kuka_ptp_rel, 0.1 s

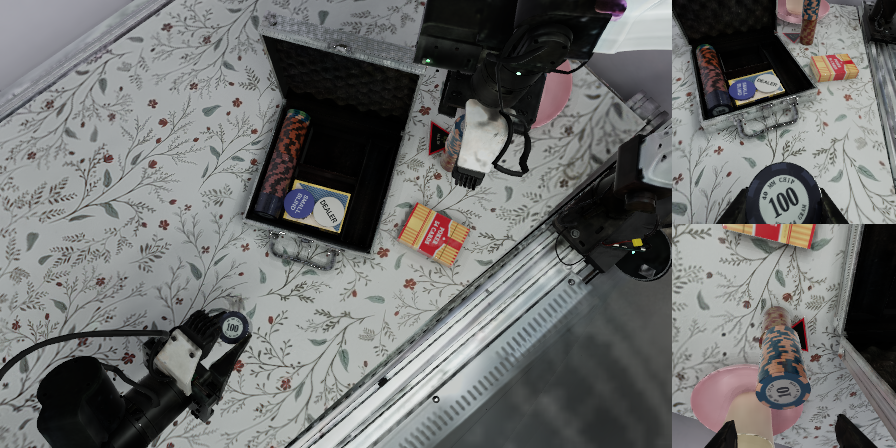R joints 38 86 77 -81 6 -86, 213 -257 174, 7 -8 -99, 83 56 1, 58. L joints -27 70 30 -4 45 30, 204 157 142, 13 -87 -48, -98 -17 5, 39. Camera 107 62 767, 18 -14 -97, -65 -76 -1

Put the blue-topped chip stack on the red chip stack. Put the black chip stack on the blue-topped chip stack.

R: PTP_REL {A1 -1.80, A2 -0.35, A3 0.31, A4 -0.87, A5 -0.18, A6 0.51}
R: GRIP(58.5)
L: PTP_REL {A1 -4.11, A2 0.63, A3 0.74, A4 1.35, A5 -3.98, A6 -3.09}
L: GRIP(28.4)
